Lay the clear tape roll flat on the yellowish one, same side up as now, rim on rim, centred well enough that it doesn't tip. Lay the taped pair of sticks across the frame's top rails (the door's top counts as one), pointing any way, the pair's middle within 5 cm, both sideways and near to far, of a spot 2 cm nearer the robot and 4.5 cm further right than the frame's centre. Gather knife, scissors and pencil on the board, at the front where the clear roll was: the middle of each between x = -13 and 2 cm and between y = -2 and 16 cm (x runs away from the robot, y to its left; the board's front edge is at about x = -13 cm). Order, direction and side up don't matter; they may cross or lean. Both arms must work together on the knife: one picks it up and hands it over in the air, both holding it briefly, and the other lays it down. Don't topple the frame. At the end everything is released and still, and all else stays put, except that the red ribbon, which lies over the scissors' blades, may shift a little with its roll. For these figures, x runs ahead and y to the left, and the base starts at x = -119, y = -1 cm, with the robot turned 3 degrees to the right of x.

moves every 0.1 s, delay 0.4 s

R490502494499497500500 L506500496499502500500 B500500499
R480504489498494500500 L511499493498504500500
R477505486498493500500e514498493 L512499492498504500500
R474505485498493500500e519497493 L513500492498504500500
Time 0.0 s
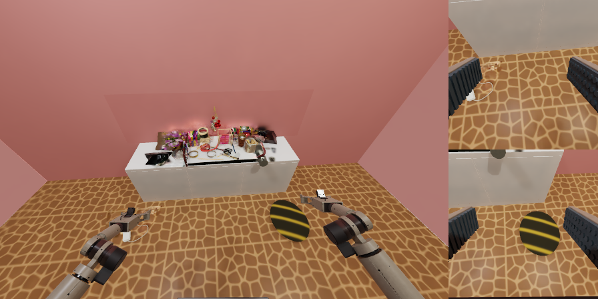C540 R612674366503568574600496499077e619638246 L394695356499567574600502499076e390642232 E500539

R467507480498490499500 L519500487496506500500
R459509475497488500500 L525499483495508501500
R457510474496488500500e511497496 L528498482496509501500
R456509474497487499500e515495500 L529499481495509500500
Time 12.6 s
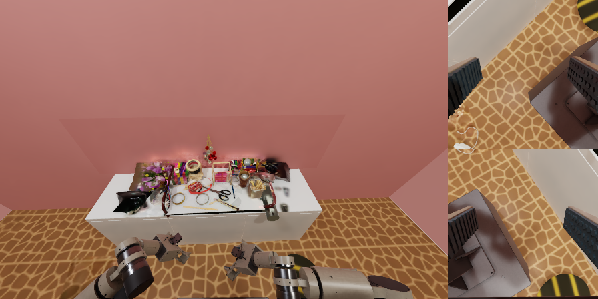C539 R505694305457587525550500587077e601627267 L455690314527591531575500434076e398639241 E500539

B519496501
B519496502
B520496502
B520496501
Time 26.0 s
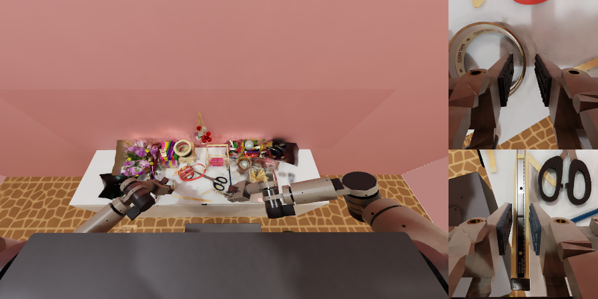C558 R507704306455588514529500596017e600606283 L429710317515595527587500451021e388634238 E500558

L538496497503523497500
L538496497503523497500
L539497496502524497500
L539496497502524497500
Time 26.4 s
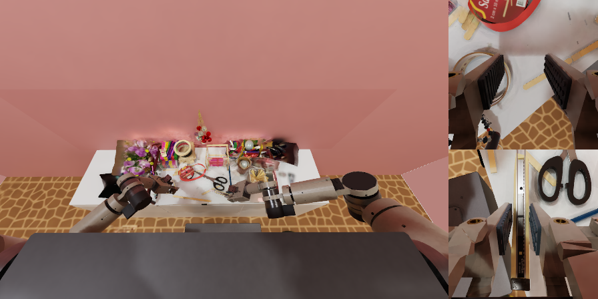C558 R507704306455588514529500596017e600606283 L439701316523594525575500434039e387634242 E500558

L538496498502524497500
L538496498502524497500
L538496498501523497500
L539496497500524496500e526489525
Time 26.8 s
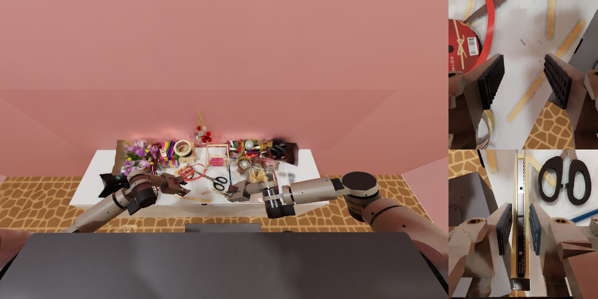C558 R507704306455588514529500596017e600606283 L457699314535592517545499411039e387631251 E500558

L537495498501523496500e530488522
L535495498500521497500
L527496499500516498500
L520497501500511498500
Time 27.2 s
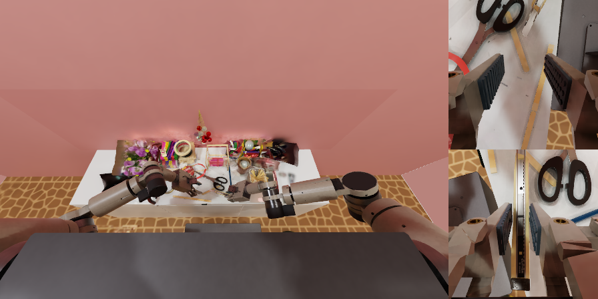C558 R507704306455588514529500596017e600606283 L474698312544590503508499400039e393627264 E500558

L516498499500510498500e521491508
L514498500500508499500e519492506
L508499500500504499500
hold
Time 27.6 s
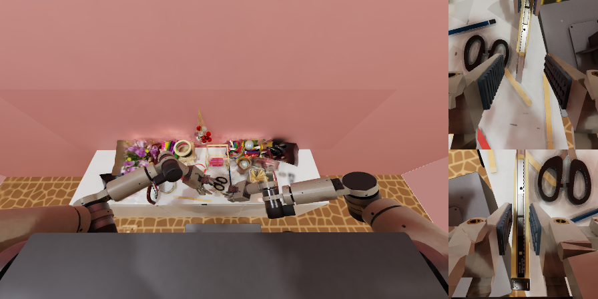C558 R507704306455588514529500596017e600606283 L488697311547587489479499402039e404621273 E500558

hold
hold
hold
L504505499
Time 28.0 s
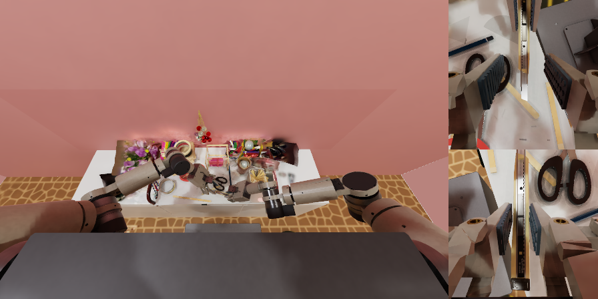C558 R507704306455588514529500596017e600606283 L492696310548587485470500405039e410617276 E500558

L509510498
L507515498500501500500
L504519499
L502515500
L500511500
L500505500500500500460
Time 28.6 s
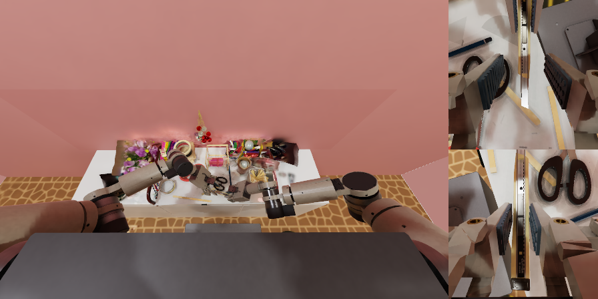C558 R507704306455588514529500596017e600606283 L494700310548587485470500405039e413617276 E500558

L500500500500500500460
L500500500500500500473
L500500500500500500486
L500500500500500500486
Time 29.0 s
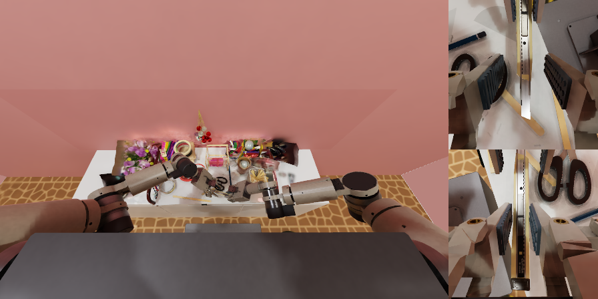C558 R507704306455588514529500596017e600606283 L495706310548587485469500405039e416615276 E500558

L500500500500500500486
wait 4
R500500500500500500524
R500500500500500500524
R500500500500500500519
hold
hold
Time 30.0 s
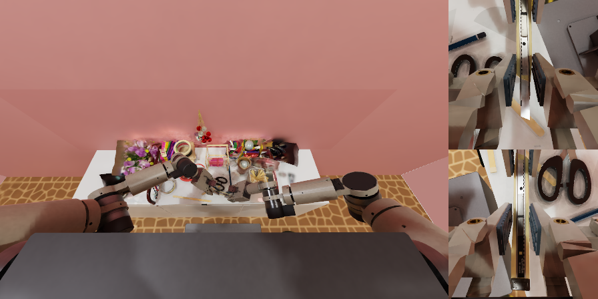C558 R507704306455588514529500596019e600606283 L495706310548586484469500405015e417615276 E500558

hold
hold
R502494499
R505488499
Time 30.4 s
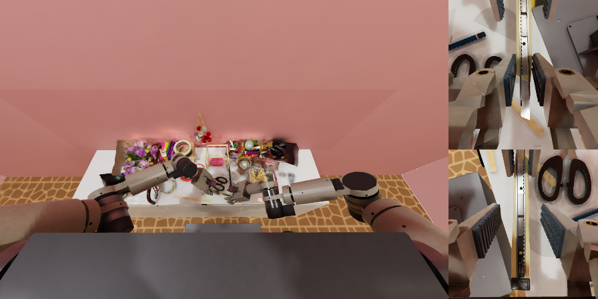C558 R507704306455588514529500596040e600606283 L495706310548586484469500405015e417615276 E500558

R513477499500505501500
R520467497501510502500
R523470497502517504500 L492500501500499500490
R525476498502522505500e532528467 L485500502500498500490
R525480497502522505500e524527464 L470502503500495501490
R523481496502522505500 L457502503500493501490
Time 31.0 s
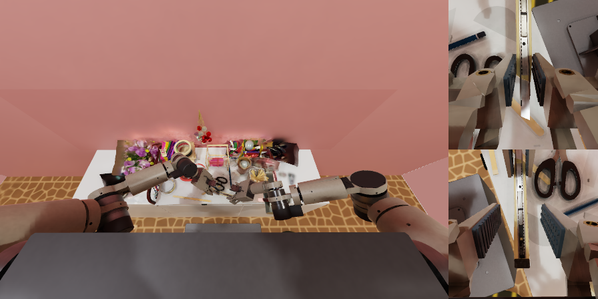C558 R511697305455588517534500594040e607607283 L495706310548586484469500405015e416616276 E500558

R518485495501517503500 L450503503500492500490
R514488497501513502500 L449503504500491500490
R509492499501509502500 L448503504500491500490
R505495498500505501500 L448502504500491500490
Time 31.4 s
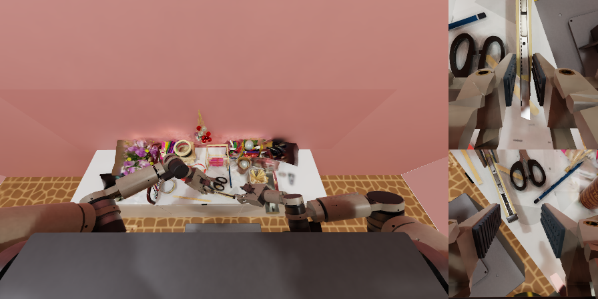C558 R522686305458584535563499578040e619616272 L485706311548587487474500403015e407620273 E500558

R503498499 L449503503499491501490
Re500504494 L450503503499492500490
Re500504494 L463511502500494500490
L475520501500496501490
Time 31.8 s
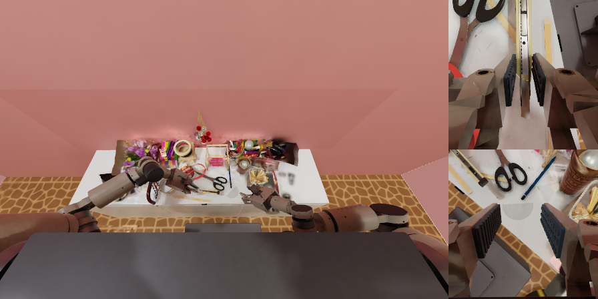C558 R528681304463582543576500565040e622620265 L463706313550586494488500401015e388625265 E500558

L488519500
L498515500
L501510500
L500507500
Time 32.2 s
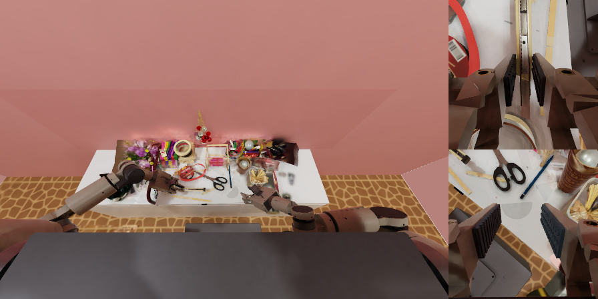C558 R528680303463582544577500564040e622621263 L445710314550587499498500400015e376626260 E500558

L500503500500500500516
L500500500500500500516
L500500501500500500512
hold
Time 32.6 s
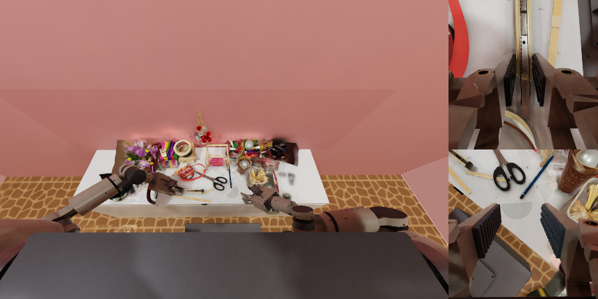C558 R528680304463582544577500564040e622621263 L443716314550587499499499400015e377626260 E500558

hold
hold
hold
hold
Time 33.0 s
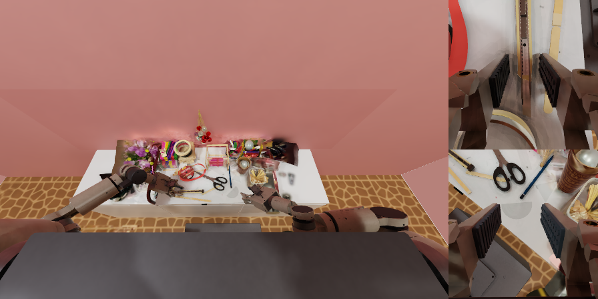C558 R528680304463582544577500564040e622621263 L443717314550587499499499400029e377626260 E500558

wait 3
L500492500
L500484500
L507484493501502509488
L514484488501504518488
L520491486501506521493
L522498486502506523500
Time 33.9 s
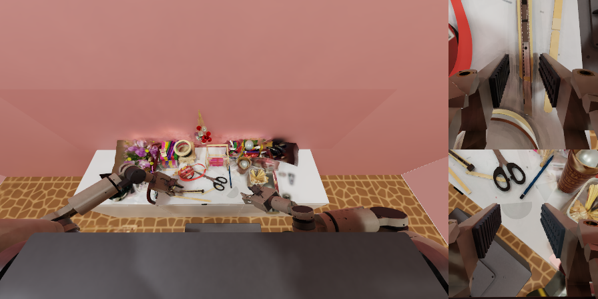C558 R528680304463582544577500564040e622621263 L443714315550587499499500400029e378626260 E500558

L520499487502505519500
L517500490501504515500
L511500494501502511500e540502493
L507499497501502506500e530504486
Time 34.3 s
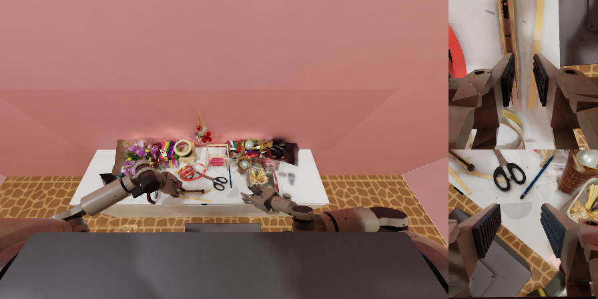C558 R528680304463582544577500564040e622621263 L448710309522597498493500400018e387627262 E500558

L505501495
L502500498
hold
hold
